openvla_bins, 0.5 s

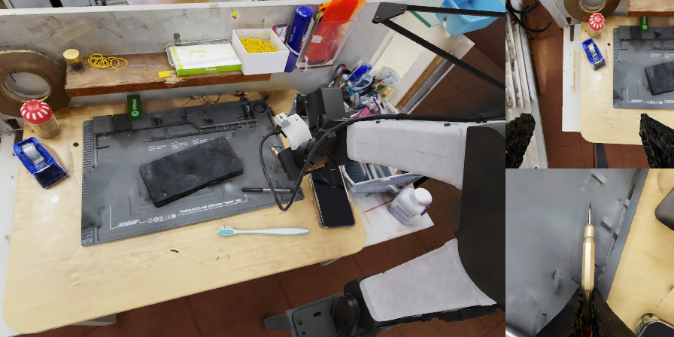R 81 -9 651, -32 16 93, 84 -40 36, 9. L -362 -22 233, -27 0 96, 95 -16 26, 94. Camera 565, 13 -49 -86

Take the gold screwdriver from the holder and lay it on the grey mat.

127 134 133 125 128 127 0 128 128 128 128 128 128 255
